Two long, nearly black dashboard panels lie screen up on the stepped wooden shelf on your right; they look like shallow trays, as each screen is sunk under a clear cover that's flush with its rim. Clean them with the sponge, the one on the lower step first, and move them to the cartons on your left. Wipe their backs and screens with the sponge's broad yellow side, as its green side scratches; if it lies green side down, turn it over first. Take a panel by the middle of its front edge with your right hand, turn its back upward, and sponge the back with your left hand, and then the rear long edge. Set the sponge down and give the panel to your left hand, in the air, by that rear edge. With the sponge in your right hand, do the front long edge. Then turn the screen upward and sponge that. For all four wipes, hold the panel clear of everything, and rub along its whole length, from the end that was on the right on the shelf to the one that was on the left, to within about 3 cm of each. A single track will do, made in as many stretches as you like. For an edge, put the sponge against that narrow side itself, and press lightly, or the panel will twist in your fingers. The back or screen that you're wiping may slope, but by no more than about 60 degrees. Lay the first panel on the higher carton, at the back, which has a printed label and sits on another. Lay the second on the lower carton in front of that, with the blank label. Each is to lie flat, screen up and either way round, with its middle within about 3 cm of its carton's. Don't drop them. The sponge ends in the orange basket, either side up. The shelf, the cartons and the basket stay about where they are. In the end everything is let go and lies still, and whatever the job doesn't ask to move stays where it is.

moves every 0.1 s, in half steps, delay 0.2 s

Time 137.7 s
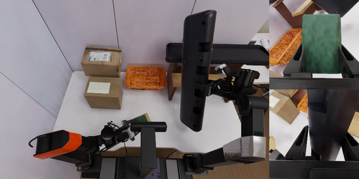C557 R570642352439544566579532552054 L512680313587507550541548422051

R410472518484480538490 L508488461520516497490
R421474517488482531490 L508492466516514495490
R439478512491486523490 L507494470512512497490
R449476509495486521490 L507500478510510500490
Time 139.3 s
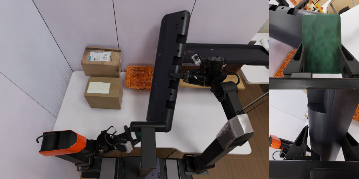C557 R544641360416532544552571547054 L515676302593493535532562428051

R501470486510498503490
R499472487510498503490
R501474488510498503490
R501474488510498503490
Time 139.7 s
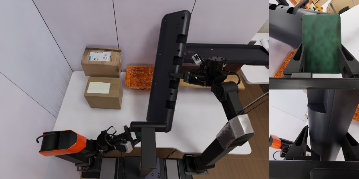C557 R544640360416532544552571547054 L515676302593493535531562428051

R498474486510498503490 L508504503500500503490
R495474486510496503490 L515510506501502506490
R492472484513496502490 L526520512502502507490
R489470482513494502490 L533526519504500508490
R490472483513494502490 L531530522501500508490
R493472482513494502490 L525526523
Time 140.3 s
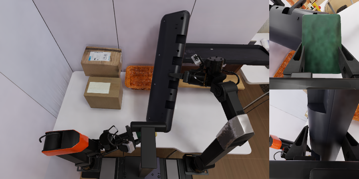C557 R543640359416532544552571548054 L518679303594496533527564428051

R492474484510496503490 L517512527493498502490
R492478484510496503490 L513504529486498502490
R489480485510494503490 L505490531482498501490
R489482482509494501490 L500480530482496501490
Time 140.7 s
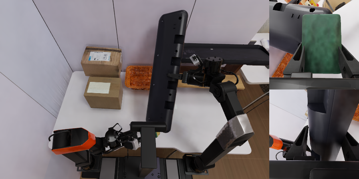C557 R542641359416532543552569550054 L522683306595501531524562425051

R485482477506492502490 L496468536481494499490
R482486477503490502490 L493466540480494497490
R478494476503490502490 L491460553483486493490
R474498478502488501490 L492458561488480489490
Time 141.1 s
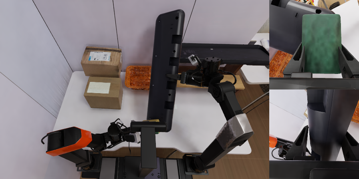C557 R541641359416533543552567553054 L523680310595507530522551417051

R472500477502488501490 L492458566492480487490
R474496478504490501490 L492462566491480489490
R475494479504490501490 L489462566490482490490
R475490479503490502490 L487462565491484491490
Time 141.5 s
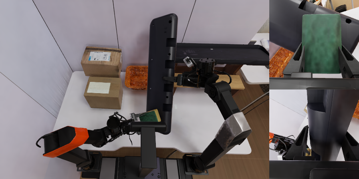C557 R536646358415536538552567553054 L522672321592502540535542416051

R475490479502490504490 L484460565491484491490
R474490478502490504490 L483458567491482491490
R473488476502490504490 L479456569491482491490
R473486476502490504490 L478458568490484493490
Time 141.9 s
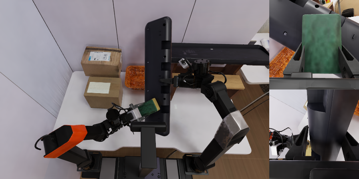C557 R533648357414538535551567554054 L520664332588499548545534418051

R473484476502488504490 L476460567490484493490
R473484473504488505490 L475460568493484492490
R473482473504488505490 L475462568493484492490
R474482474506488505490 L475466568492484494490
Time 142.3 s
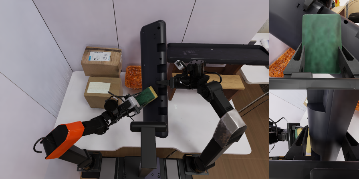C557 R529651355414540531550568553054 L516656343583497555554527420051

R474482474506488505490 L473468567492484494490
R474482474505488504490 L470468568492484494490
R469484468504486505490 L466462574493480492490
R463490456501480506490 L456450584497476488490
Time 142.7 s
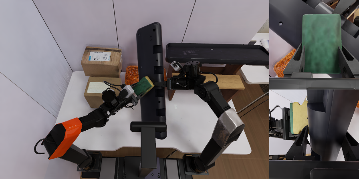C557 R526652356414541531551567554054 L513651352581500559558520421051

R457496441498476503490 L447442590501472486490
R449504428493470502490 L438434598500468483490
R459496448498478503490 L457464573493482492490
R477480481508490506490 L466480567491486496490
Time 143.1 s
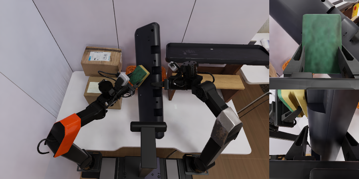C557 R520656350412543521547569554054 L505639365572493569570514429051

R480476480510490507490 L463480567494486495490
R473478476508488506490 L459474566495486494490
R473482473508488506490 L456476567492486494490
R474484474508488506490 L454480566492486494490
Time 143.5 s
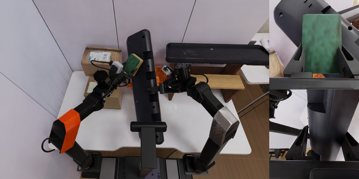C557 R517658349412544519547569555054 L498634376565494575576508435051

R476482475508488506490 L453480565492486494490
R476482475508488506490 L453482565494488495490
R476484475508488506490 L450482562495488494490
R476484475508488506490 L447484563493486492490
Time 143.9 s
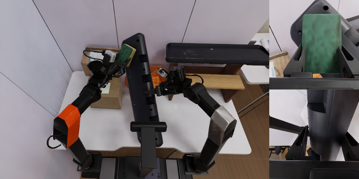C557 R513660346412546514545569556054 L490628387559494580581502441051

R476486475508488506490 L446484564492486494490
R476486475510488507490 L444482563495486494490
R478486476510490507490 L445488561495486494490
R478484476508490506490 L446494560492488494490
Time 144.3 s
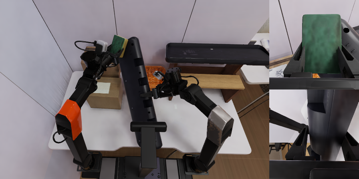C557 R509664343412547510543569558054 L480622397552493585585496448051

R481480476508490506490 L452498552493490492490
R482480477510490507490 L456500543495490494490
R486480482510492507490 L456490513496490492490
R488480486508494506490 L452472485498488489490
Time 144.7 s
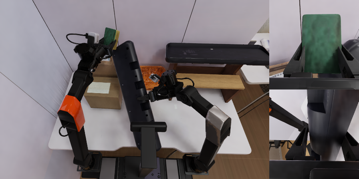C557 R506666340413548506542568560054 L471620405545493589588490454051

R496472495509498509490 L459466465498494486490
R505466504509502511490 L467462451499500484490
R518444516513510517490 L480484443489508482490
R532424521516516522490 L489500437482514477490
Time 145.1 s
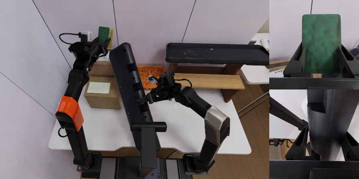C557 R504667340412548506541568560054 L464617401543494590587478457051

R547390524528520530490 L494510426476520472490
R553362519537520534490 L496518420471524469490
R556344509543518539490 L500526418469524468490
R556340501546516539490 L502532420466524468490
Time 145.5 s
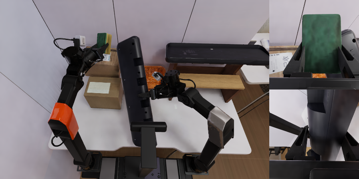C557 R509659347410538520542568560054 L465621390555500584575455451051

R555340493549516538490 L507536423466526468490
R555340489549516538490 L507538426466526468490
R556338481550516539490 L510544428465526470490
R559338477552516538490 L511546431464524471490
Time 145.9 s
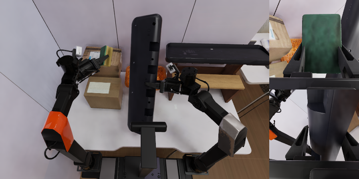C557 R517638351408513537536562570054 L468631376572506570551427455051

R558342471553514536490 L511546434463524473490
R559346467551514535490 L512544437463524476490
R556362464546512531490 L509538447468520479490
R553376465542512531490 L507534453471518482490
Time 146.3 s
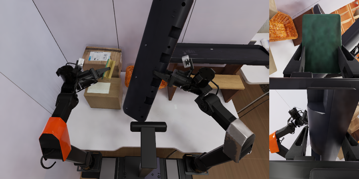C557 R524617351412485545533549581054 L471641364585508552526408471051

R546394464536510526490 L506526462478514486490
R543408465532510521490 L502522470483512490490
R536426464525506516490 L501512478488508493490
R533434465523506517490 L499508487491504496490
